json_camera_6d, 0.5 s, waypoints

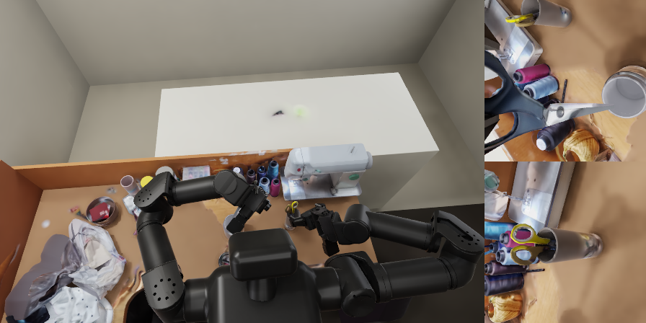R 238 200 1134, -23 -5 97, -90 39 -19, 106. L 62 139 1079, 15 6 99, -79 -60 15, 62. Camera 1325, -2 -53 -85
{"right": {"position": [0.238, 0.200, 1.134], "rotation": [0.366, 0.921, 0.133, -0.903, 0.386, -0.190], "gripper": 0.106}, "left": {"position": [0.062, 0.139, 1.079], "rotation": [-0.598, 0.800, 0.044, -0.788, -0.597, 0.151], "gripper": 0.062}}

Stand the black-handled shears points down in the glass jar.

{"right": {"position": [0.238, 0.199, 1.134], "rotation": [0.366, 0.921, 0.134, -0.903, 0.386, -0.190], "gripper": 0.107}, "left": {"position": [0.048, 0.198, 1.150], "rotation": [-0.599, 0.800, 0.030, -0.787, -0.595, 0.162], "gripper": 0.025}}
